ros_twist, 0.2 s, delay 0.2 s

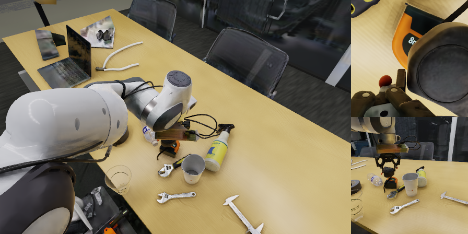R 504 200 112, 3 19 -98, -75 65 10, 64. Camera 182 -212 805, 43 51 -75, 76 -65 0

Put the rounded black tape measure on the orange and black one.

twist: {linear: {x: 0.000, y: 0.001, z: -0.037}, angular: {x: 0.02, y: 0.00, z: -0.01}}
gripper: {position: 0.024}
